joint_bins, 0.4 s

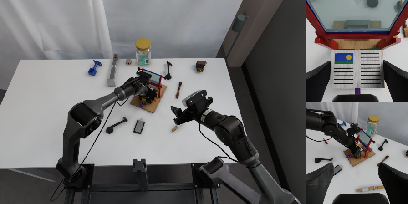R joints 16 46 -55 2 48 -2, 207 -157 336, 69 47 -55, 56 -83 -1, 77. L joints -32 120 -91 11 38 -21, 418 -11 98, 45 -21 -87, -42 -91 0, 88. Camera -142 -38 951, 50 -1 -87, -1 -100 1

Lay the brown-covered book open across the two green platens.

128 128 128 128 128 128 200 128 128 128 128 128 128 119
